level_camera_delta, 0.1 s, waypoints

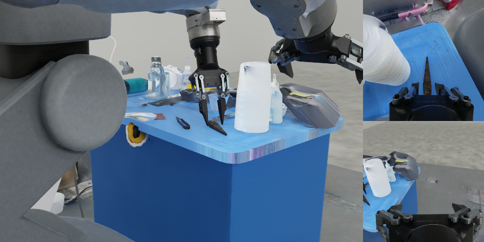R 231 130 699, 40 58 71, 87 0 -49, 103. L 76 278 978, 12 93 -35, -95 0 -31, 35. Camera 295, 0 27 96, 100 0 0

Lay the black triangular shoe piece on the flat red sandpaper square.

L498503499500500500499
